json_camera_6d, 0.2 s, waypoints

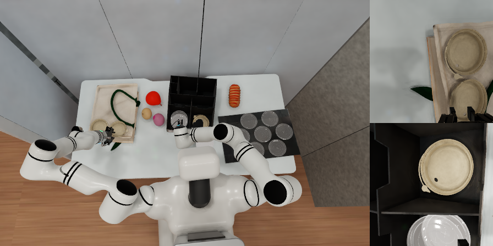R -29 20 1307, -7 -9 99, -5 99 9, 1. L -367 62 1214, 7 0 100, 14 -99 -1, 23. Camera 1278, -1 -34 -94
{"right": {"position": [-0.029, 0.020, 1.307], "rotation": [0.996, 0.047, 0.071, -0.053, 0.995, 0.088], "gripper": 0.001}, "left": {"position": [-0.367, 0.062, 1.214], "rotation": [-0.987, -0.143, 0.070, 0.143, -0.990, -0.009], "gripper": 0.023}}

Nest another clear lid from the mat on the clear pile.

{"right": {"position": [-0.029, 0.026, 1.317], "rotation": [0.996, 0.047, 0.070, -0.053, 0.995, 0.083], "gripper": 0.000}, "left": {"position": [-0.367, 0.062, 1.214], "rotation": [-0.987, -0.142, 0.069, 0.141, -0.990, -0.009], "gripper": 0.023}}
